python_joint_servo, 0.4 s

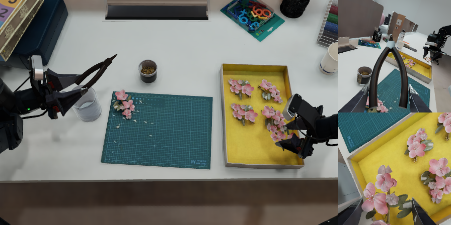R joints -23 94 68 -68 -38 -79, 291 -315 99, 17 59 -79, 82 -53 -22, 59. L joints 9 99 45 54 78 -17, 387 195 192, 38 -93 0, -88 -36 31, 49. Camera -3 -5 851, 43 -2 -90, -1 -100 2
right.servo_j([-0.410, 1.641, 1.191, -1.185, -0.664, -1.374])
right.gripper.move(0.059)
left.servo_j([0.161, 1.723, 0.791, 0.946, 1.356, -0.295])
left.gripper.move(0.049)

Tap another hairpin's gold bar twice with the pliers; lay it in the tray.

right.servo_j([-0.284, 1.543, 1.013, -0.893, -0.400, -1.069])
right.gripper.move(0.046)
left.servo_j([0.291, 1.715, 0.784, 0.937, 1.394, -0.290])
left.gripper.move(0.030)
